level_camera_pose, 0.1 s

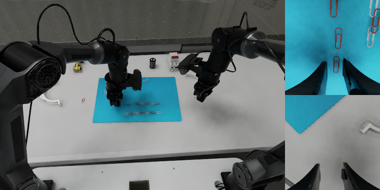R 200 497 417, 0 100 -3, 63 2 78, 26. L -97 571 454, 0 100 -1, 1 -1 -100, 22. Camera 596, 0 76 64, 100 0 0
R550624354500600497563502578026 L476643364500600499501499400022

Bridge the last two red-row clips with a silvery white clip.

R550624354500600497563502578027 L474638373499600501488501401027
